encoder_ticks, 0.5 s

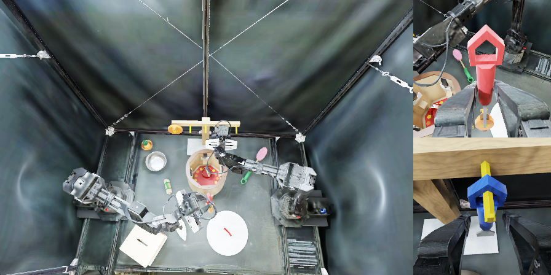R joints -21 13 6 -60 62 96, 321 -84 216, 83 1 -55, 0 -100 -1, 38. L joints -24 0 -5 62 59 -72, -46 -31 389, 47 -80 -37, -87 -50 -1, 16. Camera -204 -17 1252, 44 0 -90, 3 -100 1
1804,2191,2120,1360,2750,3139,38,1773,2052,1994,2755,2717,1232,16

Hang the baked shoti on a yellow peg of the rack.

1869,2099,2163,1406,2769,3080,38,1773,2052,1994,2755,2717,1232,0
